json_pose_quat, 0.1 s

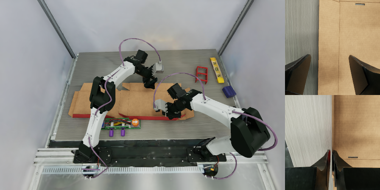R 201 -126 54, -1 42 -91, 100 -3 -3, 2. L 433 -43 72, -3 -75 -66, -100 2 3, 74. Camera -112 24 853, 50 1 -87, -1 -100 -2
{"right": {"position": [0.201, -0.126, 0.054], "rotation": [0.158, -0.703, -0.678, -0.145], "gripper": 0.002}, "left": {"position": [0.433, -0.043, 0.072], "rotation": [0.303, 0.642, -0.646, 0.281], "gripper": 0.074}}

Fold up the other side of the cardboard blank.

{"right": {"position": [0.201, -0.125, 0.051], "rotation": [0.162, -0.703, -0.678, -0.139], "gripper": 0.000}, "left": {"position": [0.435, -0.041, 0.048], "rotation": [0.301, 0.641, -0.647, 0.283]}}
